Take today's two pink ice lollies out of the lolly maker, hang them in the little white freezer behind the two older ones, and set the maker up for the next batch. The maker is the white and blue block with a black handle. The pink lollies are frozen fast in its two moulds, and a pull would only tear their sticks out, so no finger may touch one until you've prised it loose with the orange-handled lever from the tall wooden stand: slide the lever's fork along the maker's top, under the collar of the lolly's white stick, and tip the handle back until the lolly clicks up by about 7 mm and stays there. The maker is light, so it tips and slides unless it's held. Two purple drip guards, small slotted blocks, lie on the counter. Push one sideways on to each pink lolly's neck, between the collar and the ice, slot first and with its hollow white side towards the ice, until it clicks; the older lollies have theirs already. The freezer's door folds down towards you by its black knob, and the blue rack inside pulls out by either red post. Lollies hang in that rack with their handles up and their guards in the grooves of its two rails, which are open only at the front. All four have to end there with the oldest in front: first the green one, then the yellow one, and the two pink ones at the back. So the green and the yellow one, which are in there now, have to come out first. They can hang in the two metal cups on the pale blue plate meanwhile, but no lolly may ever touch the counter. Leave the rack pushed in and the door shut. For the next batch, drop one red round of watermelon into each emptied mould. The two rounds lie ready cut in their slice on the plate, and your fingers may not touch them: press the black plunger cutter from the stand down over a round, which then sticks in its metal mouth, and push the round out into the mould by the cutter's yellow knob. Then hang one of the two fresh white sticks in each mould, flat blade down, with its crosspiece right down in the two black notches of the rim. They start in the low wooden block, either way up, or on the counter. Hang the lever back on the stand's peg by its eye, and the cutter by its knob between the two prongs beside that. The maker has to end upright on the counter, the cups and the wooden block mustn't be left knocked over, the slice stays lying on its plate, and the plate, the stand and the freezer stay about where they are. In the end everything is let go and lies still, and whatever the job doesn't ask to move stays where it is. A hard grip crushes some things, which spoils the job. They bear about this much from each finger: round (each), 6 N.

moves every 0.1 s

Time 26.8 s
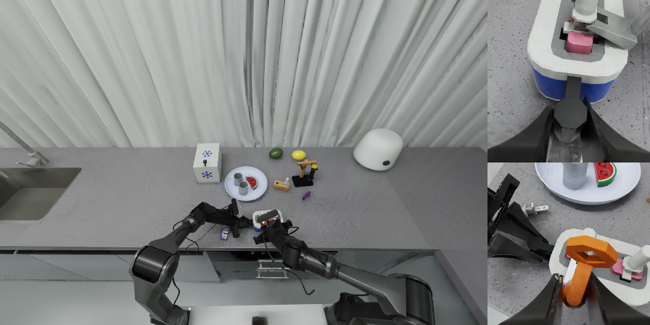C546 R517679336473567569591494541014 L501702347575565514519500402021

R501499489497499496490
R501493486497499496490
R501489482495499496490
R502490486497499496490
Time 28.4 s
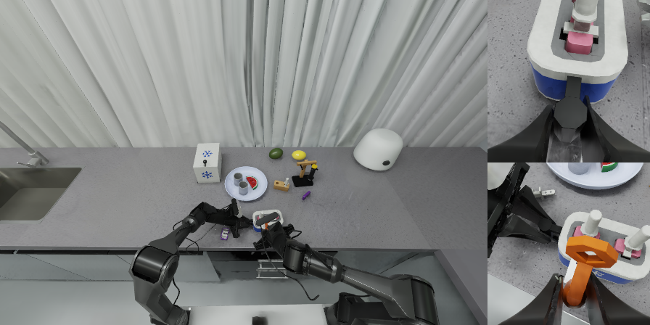C546 R518676329476573564591494542014 L501702347575565514519500402021

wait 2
R506492497501499503490 L500500500500500500529
R511484495501497505490 L500500500500500500529
R518474492503496508490 L500500500500500500522
R523469489504495511490
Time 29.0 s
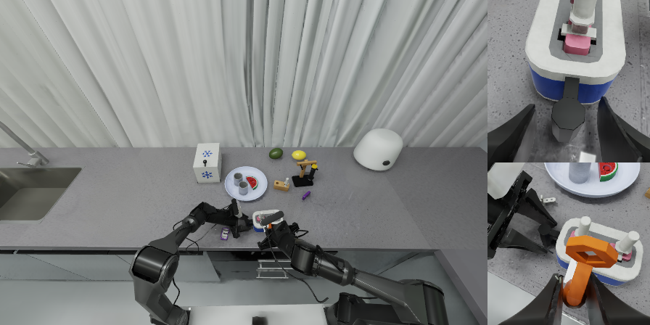C546 R520671328472571565590495544014 L501702347575565514519499402047

R522472490503496511490
R525477498503498509490
R528481506503499507490
R524486508503500505490
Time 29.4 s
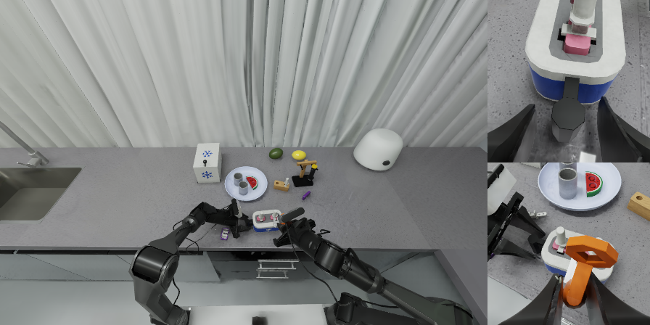C546 R531661328465564568589500545014 L501702347575565514519499402047

R523491514502501503490 L492495500
R522495521501503502490 L486489499
R515497519 L487489497
R511497522502501503490 L481482499501499501500
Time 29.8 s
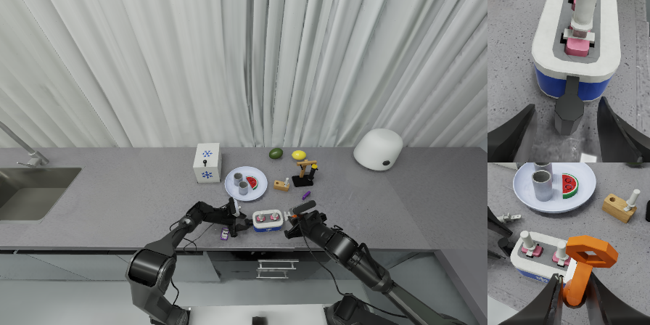C546 R541661334471565570591497541014 L498698347575564515519500402047

R510496527502502503490 L477475502502497503500
R508496528502502503490 L477474504503496503500
R509498531501502503490 L479471511504493504491
R511499534502502503490 L481470517505490504491
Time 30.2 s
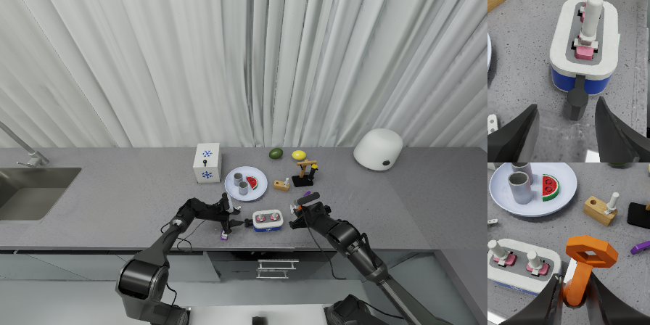C546 R548662342476566571593494537014 L492689348573565521524504403042

R512498534502502503490 L482470521505488504494
R513499536503502504490 L482473525504486505500
R515499538503501504490 L480477530503484505500
R516499539504501504490 L479480533503483505500
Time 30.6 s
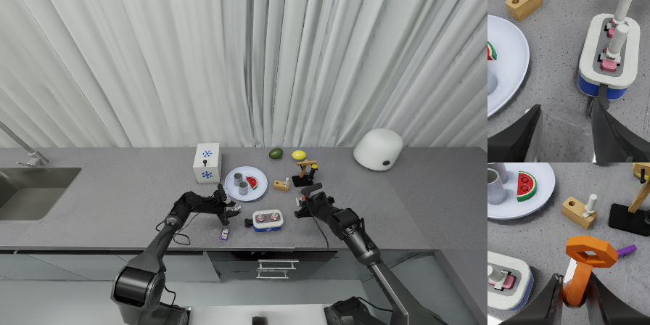C546 R554664351480568570593491536014 L488681353568567529533507406039

R516500540504501505490 L477481535503481505500
R516500541505501505490 L476481539503480504500
R515500541505501505490 L476482541503480504500
R514501542505501505490 L475484541503479503500
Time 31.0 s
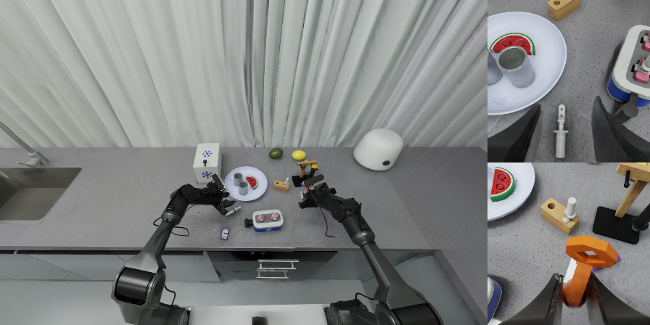C546 R562669364482570569592488537014 L482674362559570540549508413039

R513503542505501506490 L475486541503478503500
R511503541505501506490 L475487539504479503500
R508505541504501506490 L475485540505479502500
R506506541504501506490 L474483541506478502500
